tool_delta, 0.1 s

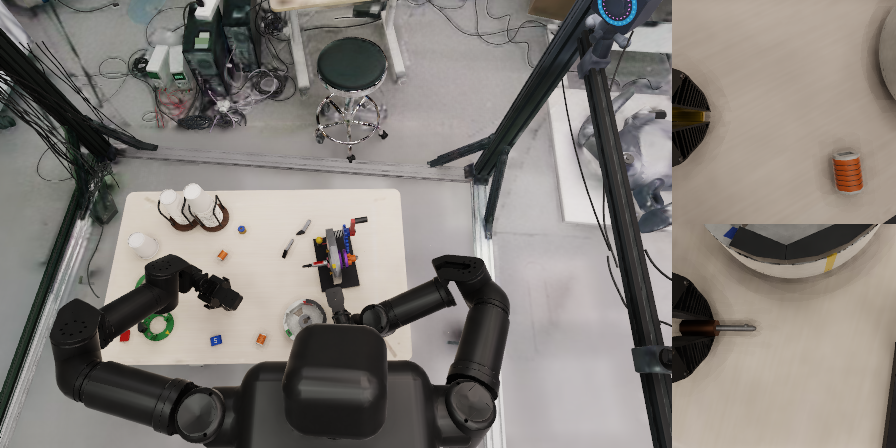R 19 1293 141, -1 100 1, 96 0 27, 12. L -341 1284 247, 23 96 -12, -49 1 -87, 7. Camera 1288, -1 93 38, 100 1 0

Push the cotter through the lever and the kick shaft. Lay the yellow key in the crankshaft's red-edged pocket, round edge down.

R500500500500500500488 L500500500500500500493
